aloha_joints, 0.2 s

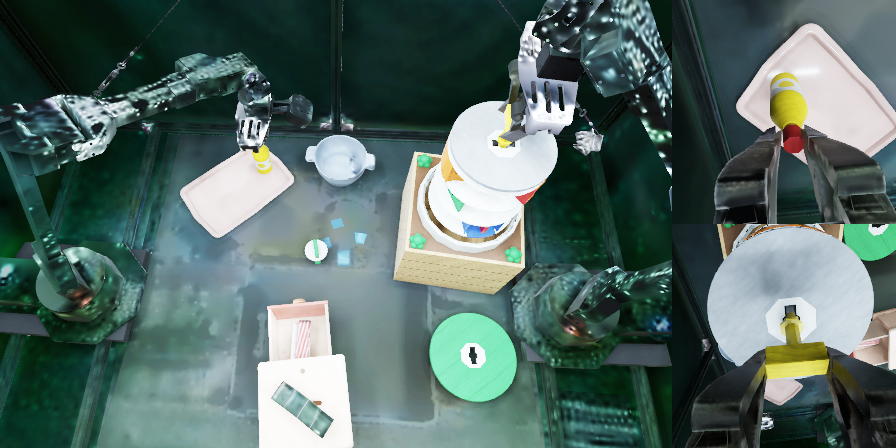R joints -39 -7 -28 2 126 147, 157 -249 422, -1 -1 -100, -100 6 1, 42. L joints 46 21 -3 0 72 44, 317 161 116, 0 1 -100, -100 0 0, 16. Camera -232 -27 927, 41 2 -91, 5 -100 1
[0.798, 0.362, -0.053, 0.005, 1.250, 0.768, 0.24, -0.682, -0.131, -0.493, 0.028, 2.192, 2.567, 0.67]

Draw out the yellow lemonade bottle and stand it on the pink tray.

[0.794, 0.365, -0.036, 0.011, 1.241, 0.762, 0.00, -0.682, -0.131, -0.493, 0.028, 2.192, 2.567, 0.00]
